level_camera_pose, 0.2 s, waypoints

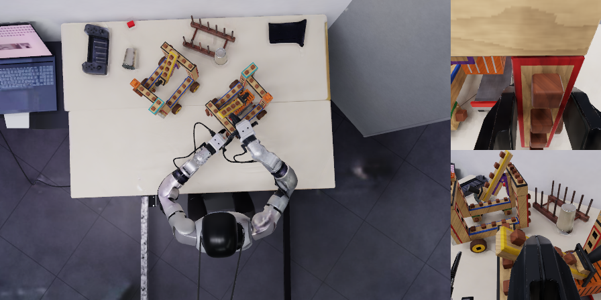R 28 1227 185, -53 26 81, 84 1 55, 0. L 26 1381 140, 72 27 64, 66 0 -75, 31. Camera 1505, 0 100 5, 100 0 0
R507807296447526581584501555000 L506845285572527564566500425031

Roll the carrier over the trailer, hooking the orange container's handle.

R509807297449527582585500553000 L506845285572527564566500425000
